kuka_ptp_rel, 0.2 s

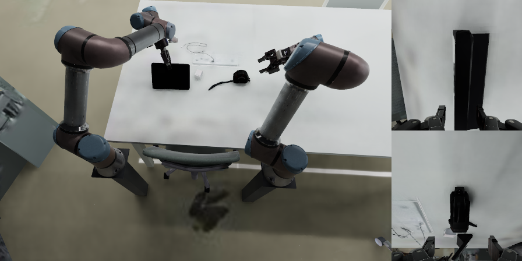R joints 64 -66 100 -89 -44 -132, 572 -344 128, -4 82 -57, -100 -4 1, 75. L joints 67 -49 71 -83 -123 68, 564 171 98, -59 -35 -73, 77 2 -64, 46. Camera -318 -29 1092, 43 2 -90, 6 -100 0

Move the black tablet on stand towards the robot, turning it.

R: PTP_REL {A1 -0.48, A2 -0.23, A3 -0.94, A4 1.55, A5 -0.28, A6 -0.54}
R: GRIP(75.0)
L: PTP_REL {A1 0.00, A2 -0.03, A3 0.00, A4 0.07, A5 0.01, A6 -0.03}
L: GRIP(5.9)
